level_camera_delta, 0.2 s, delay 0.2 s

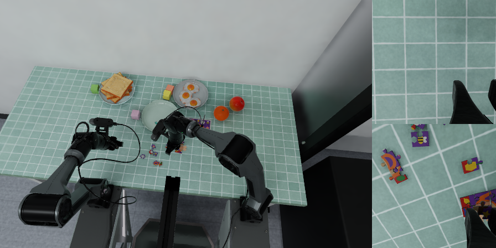R -26 928 380, 1 100 -1, 46 0 89, 17. L -304 896 376, 3 94 34, 99 0 -10, 29. Camera 979, 2 89 46, 100 -2 0

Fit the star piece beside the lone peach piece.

R545513543501468500498 L500500500500500500501
